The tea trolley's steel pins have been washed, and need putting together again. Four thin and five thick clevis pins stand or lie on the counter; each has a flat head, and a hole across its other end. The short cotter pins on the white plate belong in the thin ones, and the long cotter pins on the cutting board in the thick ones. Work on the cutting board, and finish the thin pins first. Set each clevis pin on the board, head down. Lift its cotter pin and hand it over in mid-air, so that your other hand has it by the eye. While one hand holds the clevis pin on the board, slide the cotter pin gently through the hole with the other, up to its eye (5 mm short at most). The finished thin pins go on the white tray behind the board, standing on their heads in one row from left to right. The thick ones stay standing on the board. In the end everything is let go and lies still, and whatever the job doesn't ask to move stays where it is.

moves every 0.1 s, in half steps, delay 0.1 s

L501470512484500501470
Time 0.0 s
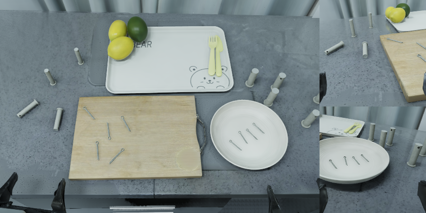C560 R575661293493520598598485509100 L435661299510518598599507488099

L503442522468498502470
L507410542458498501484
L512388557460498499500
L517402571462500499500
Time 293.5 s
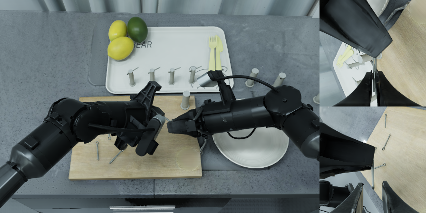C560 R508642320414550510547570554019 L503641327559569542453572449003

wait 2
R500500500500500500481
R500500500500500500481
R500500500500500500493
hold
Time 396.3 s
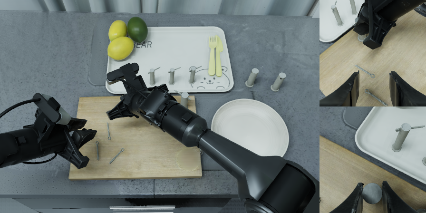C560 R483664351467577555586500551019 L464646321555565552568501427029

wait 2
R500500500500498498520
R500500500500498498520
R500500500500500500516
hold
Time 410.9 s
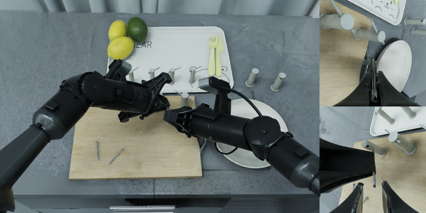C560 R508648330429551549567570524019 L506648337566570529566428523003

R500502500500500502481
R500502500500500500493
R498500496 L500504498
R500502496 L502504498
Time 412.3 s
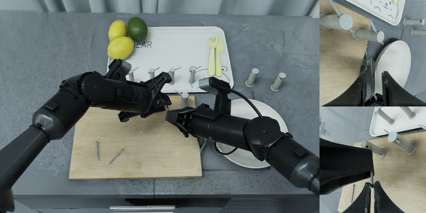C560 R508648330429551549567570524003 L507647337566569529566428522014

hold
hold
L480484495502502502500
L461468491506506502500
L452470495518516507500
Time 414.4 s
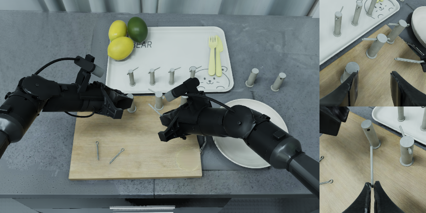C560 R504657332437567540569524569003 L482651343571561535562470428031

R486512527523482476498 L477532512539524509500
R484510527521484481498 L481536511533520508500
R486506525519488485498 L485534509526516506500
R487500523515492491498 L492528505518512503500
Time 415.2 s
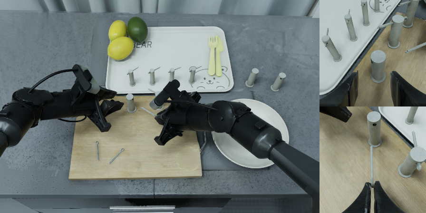C560 R501662335442573538558504582003 L476659347570557543551503414031

R489490519510500499498 L506516494498504496500
R489490521508502501498 L508516493496504494500
R489490521508502501498 L509516491496504494500
R491488519508502501498 L509512489495504492500
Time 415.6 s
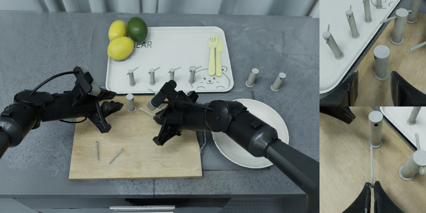C560 R500663336443573537556502583003 L476661348569558544551505414031

R493486516508504503498 L509506489495504492500
R495484516508504503498 L509502489493504492500
R495484516508504503498 L509502487493504492500
R495484516508504503498 L509502487493504492500
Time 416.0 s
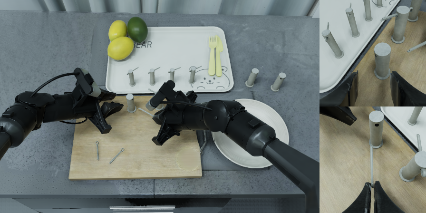C560 R500664336443573537556501583003 L476662348569557544551505414031

R497484514506504504498 L509502489496504494500
R499488512504504504498 L509500491496504494500
R501494508 L506500494
R500496504 L504500496
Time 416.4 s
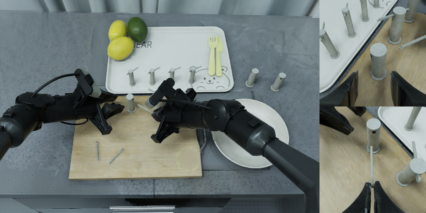C560 R499662338443572540556499583003 L477663347571557542550502413031

hold
hold
hold
R498500504 L510514505
R494498506502498500498 L519526511
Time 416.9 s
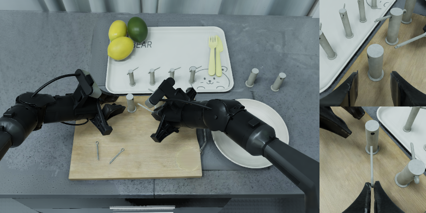C560 R499662338443571540557499582003 L477663347572556541549501413031

R496498506 L517526511
R496500504 L519524511
R496500504500498502498 L517520511
R496500504 L517518509
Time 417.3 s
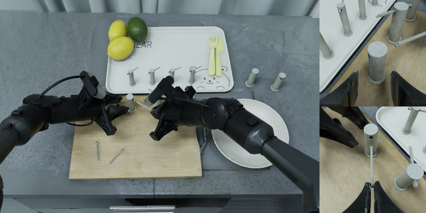C560 R499662339442571541557499582003 L479667349572556541550499413031

R496500504 L514514507
R498498504500496500498 L514512507
R498498504 L514510505
R498500504 L514510505
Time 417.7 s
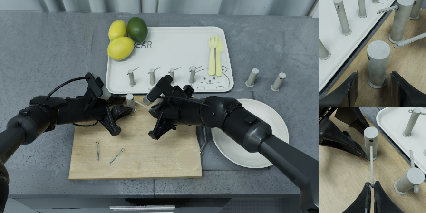C560 R498661340442570541556499583003 L481670350572556541550499414031

R498502500500496500498 L514510505
L512504505
L508500503
L506496502
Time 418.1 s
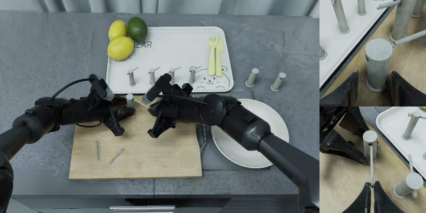C560 R497661341441570541555499583003 L483672350571557541551499414031

L506494502504502502500
L506492500504502502500
L506494500
L504494500
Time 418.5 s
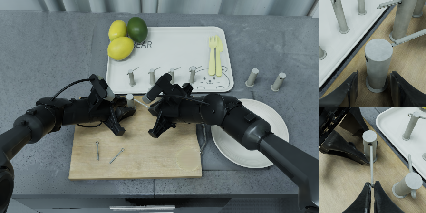C560 R497661341441570540555499584003 L483672350571557541551499414031

L502492502
L500492502
L500494502
L500496500
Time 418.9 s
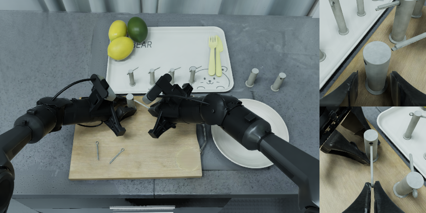C560 R497661341441570540555499584003 L483672351571557541550500413031

hold
hold
hold
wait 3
L500500500500500500468
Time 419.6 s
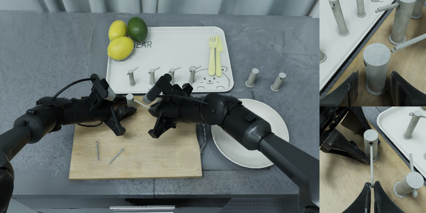C560 R497661341441570540555499584003 L483672351571556542550501413031

L500500500500500500468
L500500500500500500482
L500500500500500500482
L500500500500500500482
L500502500
L500506500
L500506500
L500504500
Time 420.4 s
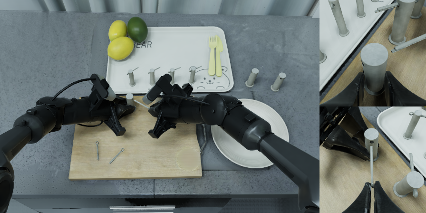C560 R497662341441570540555499584003 L483672351571556542550501413019

L500504500
L500504500
L500504500
L500504500
L500504500
L500504498
L500504498
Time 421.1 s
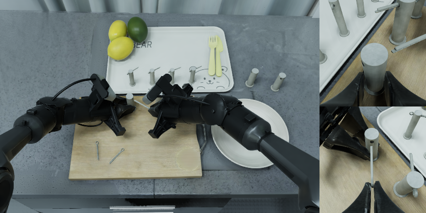C560 R497662341441570540555499584003 L483672351571556542550502413019

L500504498
L500504498
L500504498
L500504498
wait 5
R498498502
R496498504
R496496504
R494496506
R494496506
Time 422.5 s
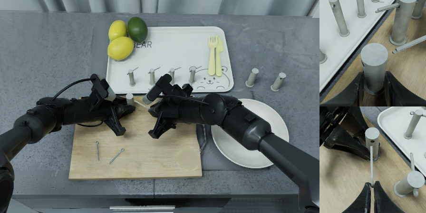C560 R497662340441570539554499584003 L483672351571556542550501413019

R494496506
R496496506
R496498506
R494498506
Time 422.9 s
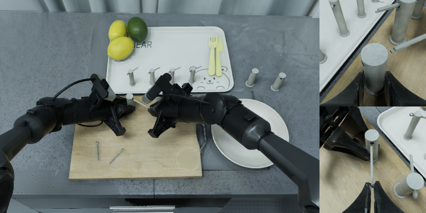C560 R497661341441570539555499584003 L483672351571556542550501413019

R494498504
R494498504
R494498502
R494500500
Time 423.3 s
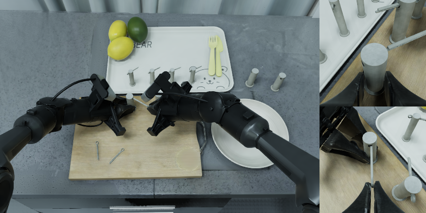C560 R497661342441570540555499584003 L483672351571556542550501413019

R494500500
R494498500
R496498500
R496498500
R496498500
R496498500
R496498500
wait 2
R498498500
hold
R498498498
R498498498
R498498496
R498496496
R498496496
R498498496
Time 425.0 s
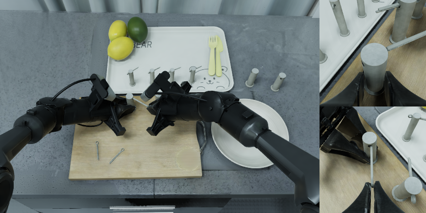C560 R496661342441570539555499584003 L483672351571556542550501414019

R498498496
R498496496
R498498496
R498498496
R500498496
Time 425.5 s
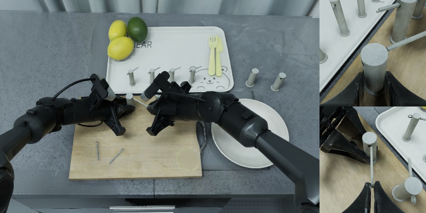C560 R496661342441570540555499583003 L483672351571556542550501414019

hold
hold
hold
R504500500
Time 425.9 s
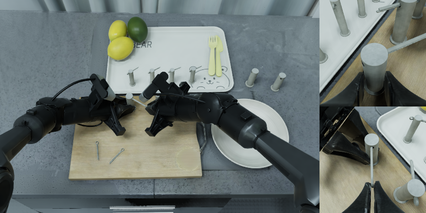C560 R496661342441570540555498584003 L483672351571556542550501414019

R504500500
hold
R504502500
hold
R502502498
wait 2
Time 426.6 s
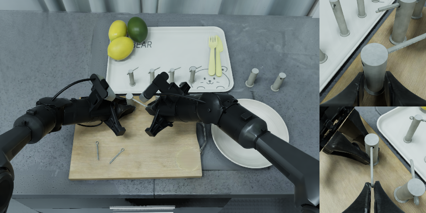C560 R496661342441570540555499583003 L483672351571556542550501413019

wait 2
R496502502
R492502507
R489502509
R485502511
R481500513
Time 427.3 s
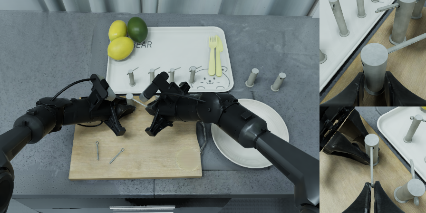C560 R495661342441570540555499584003 L483672351571556542550501413019

R483502513
R483502515
R481502517
R483502515
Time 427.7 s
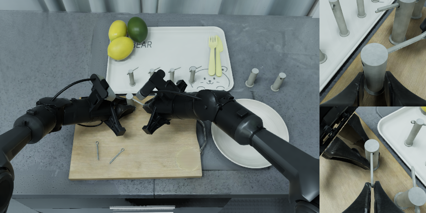C560 R494661343441570539554499584003 L483672351571556542550501413019

R483502515
R483502515
R483502515
R483502517
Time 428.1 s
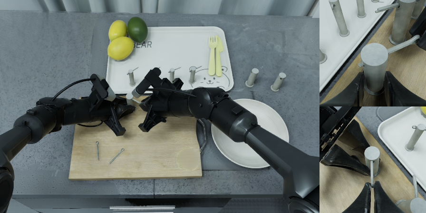C560 R491661344441570539554499584003 L483672351571556542550501413019

R481502517
R485502515
R487502513
R485502513
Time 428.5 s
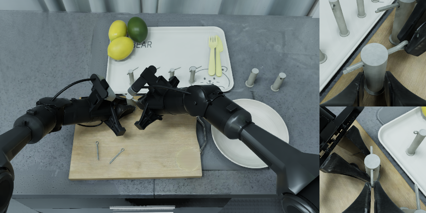C560 R489661346441570539554499584003 L483672351571556542550501413019

R485502513
R485502513
R489502511
R493502509
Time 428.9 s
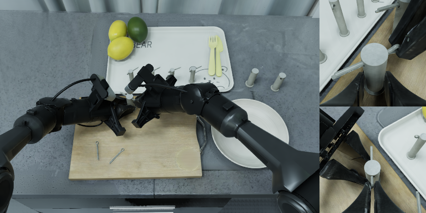C560 R487661347441570539554499584003 L483672351571556542550501413019

R494502506
R494502506
R494502506
R496502506
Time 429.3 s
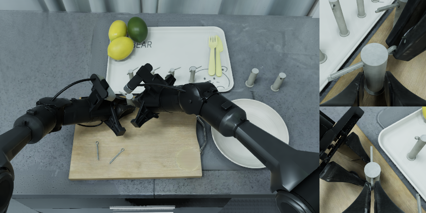C560 R487661347441570539554499584003 L483672351571556542550501413019

R498502504
R500502504
R500502504
R500502504
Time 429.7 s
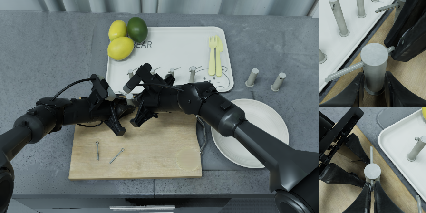C560 R487661347441570539554499584003 L483672351571556542550501413019

hold
R500500500
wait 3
R500500500500500500514
R500500500500500500510
R500500500500500500506
R502494500
R502490500
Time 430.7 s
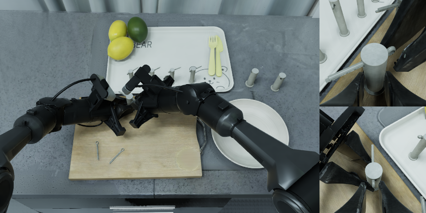C560 R486663347441571539554499584012 L483672351571556542550501413019

R502490500
R502492500 L500500500500500500514
R502492500 L500500500500500500511
R502492500 L500500500500500500509
R502492500 L498492506
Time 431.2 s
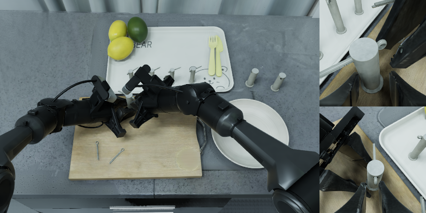C560 R486662347441571539554499584012 L484673350571557541549501413029

R502496500 L498492506
L498492506
R525492484 L486486499
R550484469 L473480492
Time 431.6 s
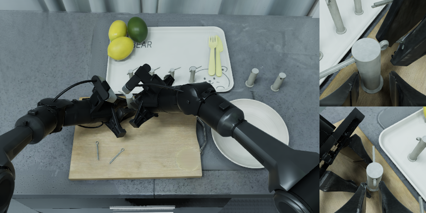C560 R487661347441570539554499584012 L484673350571557541549501413029

R550486469 L475480490
R552474474498502500500 L471476486
R555466480496504500500 L473468486
R553470480494504498500 L475466486
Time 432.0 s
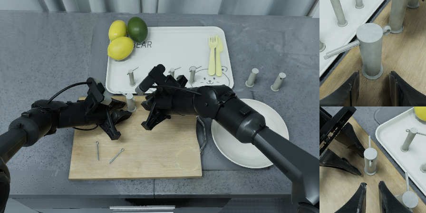C560 R495655343441569541555498583012 L480673348570558540549501413029

R562480496492512497524 L475466488
R571494511490520495524 L475468488
R582500523488526495513 L475468488
R561508518490520495500 L481472489
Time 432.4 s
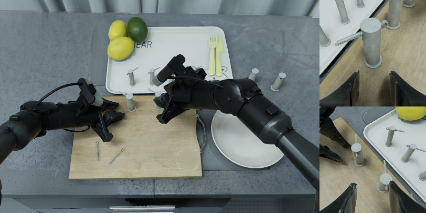C560 R505648344444569545561499579035 L476670346571558541549502413029

R561514520490520495500 L483468487
R566518524490524495500 L481462483
R580518531488530495500 L479456481
R586522532488534495500 L480452473498496498500
